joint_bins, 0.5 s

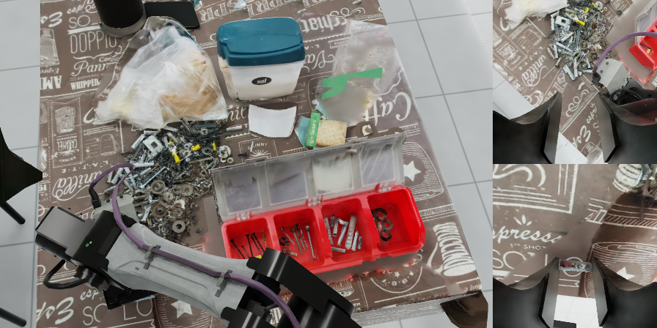R joints 65 134 108 -56 9 44, 203 186 17, 21 7 -97, 34 -94 1, 36. L joints 36 91 88 -74 54 58, 312 309 237, 58 -57 -58, -56 -80 22, 38. Camera -1 -1 868, 45 3 -89, 1 -100 -2

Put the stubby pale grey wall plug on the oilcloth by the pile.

128 127 127 129 128 128 92 128 128 128 128 128 128 112
